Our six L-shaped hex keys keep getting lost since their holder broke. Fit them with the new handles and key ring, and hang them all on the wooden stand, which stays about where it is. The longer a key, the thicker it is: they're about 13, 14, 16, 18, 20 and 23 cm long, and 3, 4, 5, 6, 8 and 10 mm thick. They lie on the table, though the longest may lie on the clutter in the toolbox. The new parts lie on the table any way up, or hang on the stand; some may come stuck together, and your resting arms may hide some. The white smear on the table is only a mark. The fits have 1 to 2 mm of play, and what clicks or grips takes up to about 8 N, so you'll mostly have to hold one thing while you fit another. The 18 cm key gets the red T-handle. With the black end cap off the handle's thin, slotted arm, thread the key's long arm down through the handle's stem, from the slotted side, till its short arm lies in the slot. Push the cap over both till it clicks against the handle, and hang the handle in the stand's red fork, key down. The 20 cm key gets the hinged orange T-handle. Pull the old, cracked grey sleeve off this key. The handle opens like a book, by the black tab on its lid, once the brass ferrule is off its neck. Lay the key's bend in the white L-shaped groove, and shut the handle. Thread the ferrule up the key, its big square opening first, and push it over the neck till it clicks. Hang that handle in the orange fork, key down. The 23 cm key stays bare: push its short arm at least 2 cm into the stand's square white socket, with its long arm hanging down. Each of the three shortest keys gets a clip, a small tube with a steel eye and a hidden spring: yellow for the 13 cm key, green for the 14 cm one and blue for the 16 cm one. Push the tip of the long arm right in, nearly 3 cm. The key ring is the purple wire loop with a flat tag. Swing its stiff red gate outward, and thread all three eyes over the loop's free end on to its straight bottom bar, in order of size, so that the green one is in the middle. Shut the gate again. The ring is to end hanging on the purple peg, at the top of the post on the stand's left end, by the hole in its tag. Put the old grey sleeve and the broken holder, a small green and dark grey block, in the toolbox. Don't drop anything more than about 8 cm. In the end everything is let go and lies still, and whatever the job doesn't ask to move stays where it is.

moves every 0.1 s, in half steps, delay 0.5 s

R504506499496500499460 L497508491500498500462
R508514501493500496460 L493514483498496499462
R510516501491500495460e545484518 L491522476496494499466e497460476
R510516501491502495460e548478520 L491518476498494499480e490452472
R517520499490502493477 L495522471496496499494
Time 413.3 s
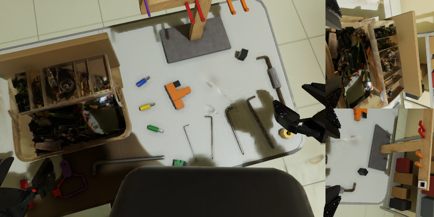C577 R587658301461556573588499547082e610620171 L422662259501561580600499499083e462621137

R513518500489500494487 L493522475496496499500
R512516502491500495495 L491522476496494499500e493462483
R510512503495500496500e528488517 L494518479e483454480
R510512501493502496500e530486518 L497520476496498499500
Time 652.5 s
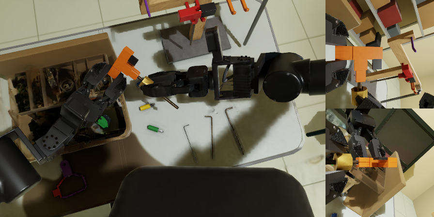C577 R493658304403526502520569569031e623592284 L474657314546530583579528446026e393601201

R497500503499500497490
R494498506
R491494508
R494496506
R494498505
R494498506
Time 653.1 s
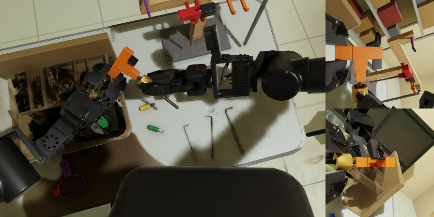C577 R492658305404526502520569569031e622592284 L474657314546530583579528446026e393601201

R492498506
R492498506
R492496506
R492496506
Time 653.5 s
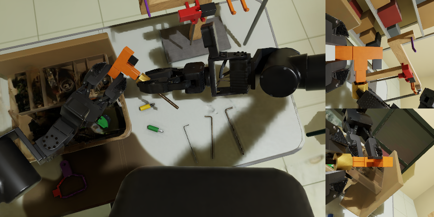C577 R491657306404527502521569569031e621591285 L474657314546530583579528446026e393601201

R492496506
R494498505
R494498505
R494498506
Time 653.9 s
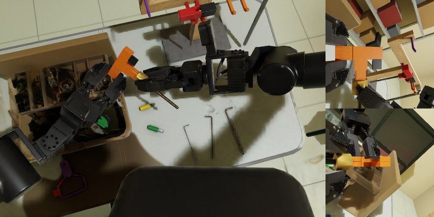C577 R489657307404527502521569569031e620591286 L474657314546530583579528446026e393601201

R491496508
R492496506
R492496506
R492496506
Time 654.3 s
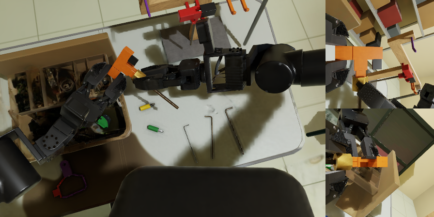C577 R488656308404527502521569569031e618591287 L474657314546530584580528446026e393601201

R492496506
R494498505
R494498505
R491496508
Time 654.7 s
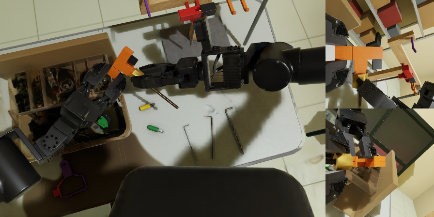C577 R486656309404527502521569569031e617591288 L474657314546530584580528446026e393601201

R489494509
R491492508 L505498497
R494492505 L508498496
R496494505 L509500497
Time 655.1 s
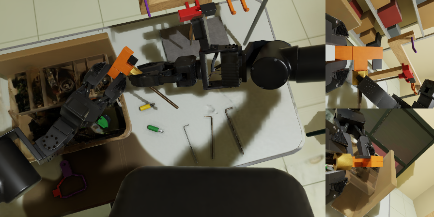C577 R485656310404527502521569569031e616591289 L474657314546530584580528446026e393601201

R496494505 L509500497
R496494505 L509500497
R496492505 L509500497
R496492505 L509500497
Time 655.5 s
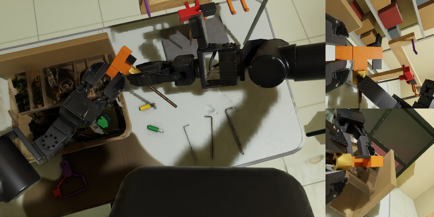C577 R484656310404528502521570569031e615591289 L473657315545530584580528447026e393601201

R496494505 L509498497
R496494505 L509498497
R492492506 L510500495
R489490509 L510500495
R489490509 L510498495
R486488510 L513498494
R486486512 L514498494
R486486512 L517498493
R489486509 L519498492
R491484508 L522498490499504496490
R493484508 L522498490499506496490
R493484508 L522498490499506496490
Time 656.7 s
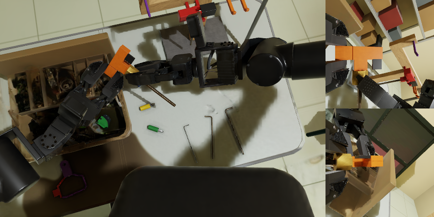C577 R483656311404528501521570568031e614591290 L472657315544530585580529448026e393601201

R493486508 L523498488499506496490
R493486508 L523498488
R493486508 L523498488
R493486508 L523498488
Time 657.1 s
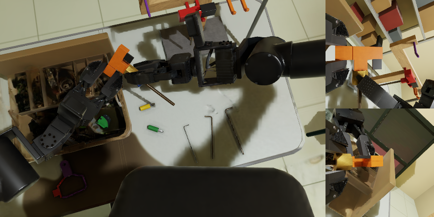C577 R482656311404528501522570568031e614591290 L471657315544530585580529448026e393601201

R496488505 L523498488
R499488504 L523498488
R501490503 L522498490
R499490504 L520500490
R498490506 L519500492
R496492505 L518500491
R496492505 L518500491
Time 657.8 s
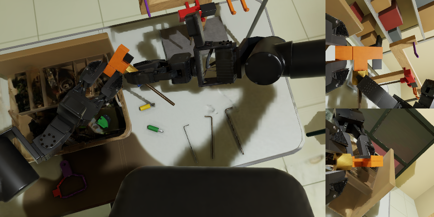C577 R482656311404528501521570569031e614591290 L471657315544530585580529448026e393601201

R496492505 L518500491
R496492505 L518500491
R496492505 L518500491
R496492505 L518500491
R504494499 L518500491
R514498494 L518500491
R512498495501502503516 L515500492
R504500499500502500516 L510502495
R499498502500500500514 L505500497
R501500498500500500507 L492502504
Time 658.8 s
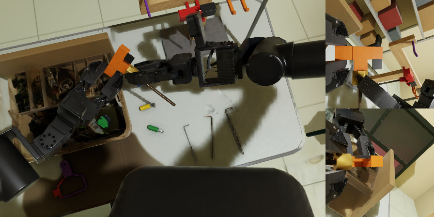C577 R483656311404528501521569569031e614591290 L472657315545529584580528447026e393601201

L492502504
L495500503
hold
hold
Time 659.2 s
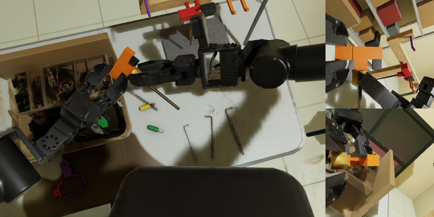C577 R485655310404527502521569569041e616591289 L475657313548529583579527445026e393601201

R513498498
R523494499
R528492498
R526490498
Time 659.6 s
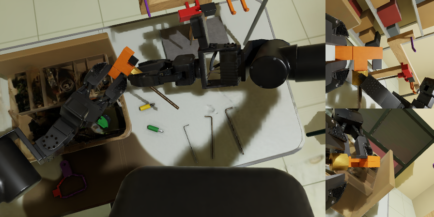C577 R485655310404527502521569569045e616591289 L475657314547529583579527446026e393601201

R526490498
R527488496506500495485
R525488493511502493485
R526486491511504493488e534494473
R526486491509504492495e532496470
